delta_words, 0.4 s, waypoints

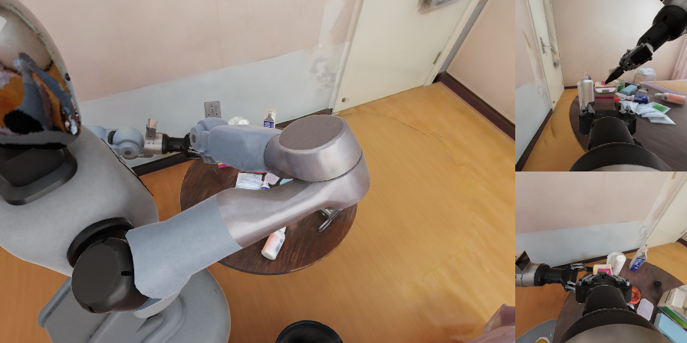R -130 726 689, -7 72 69, 100 0 10, 0. L -141 792 696, 96 26 13, 14 0 -99, 63. Camera 870, -1 80 60, 100 1 0

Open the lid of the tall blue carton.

R right 33 up 31 away 17 tipnear 2 cw 3 L left 11 up 5 near 1 open 9
